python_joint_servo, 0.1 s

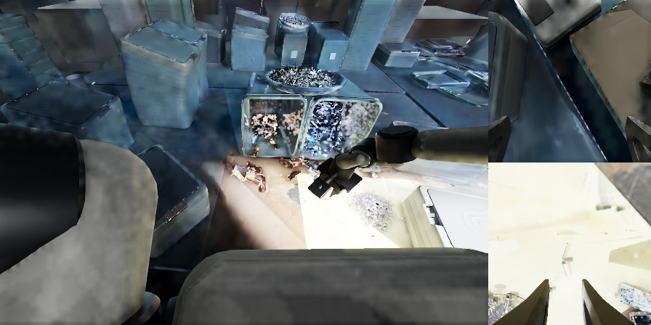R joints -66 68 -86 -117 -19 8 -59, 386 -200 49, 0 0 -100, 81 59 0, 25. L joints -28 134 -46 -91 51 -89 -99, 194 480 301, -21 -31 -93, -82 58 0, 89. Torso joints 555. Base. Camera 64 61 531, 68 0 -73, -1 -100 -1
right.servo_j([-1.153, 1.179, -1.501, -2.047, -0.331, 0.148, -1.032])
right.gripper.move(0.025)
left.servo_j([-0.483, 2.331, -0.809, -1.588, 0.899, -1.562, -1.736])
left.gripper.move(0.089)
torso.move(0.555)
base.move(0.000, 0.000, 0.000)

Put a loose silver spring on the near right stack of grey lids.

right.servo_j([-1.151, 1.179, -1.505, -2.045, -0.335, 0.150, -1.025])
right.gripper.move(0.026)
